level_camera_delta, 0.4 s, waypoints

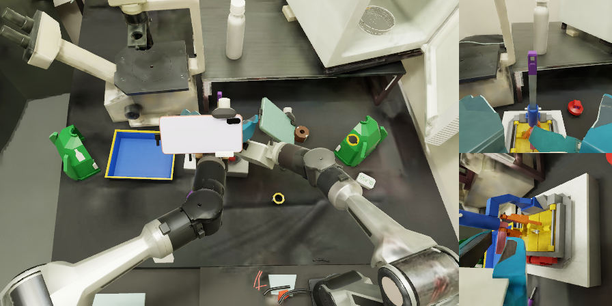R 23 717 406, -59 58 56, 69 72 -3, 21. L 9 604 416, 8 32 94, 100 -1 -8, 20. Camera 846, 4 89 46, 100 -5 0

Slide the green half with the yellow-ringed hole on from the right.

R504494490499499501501 L498497487499499500500
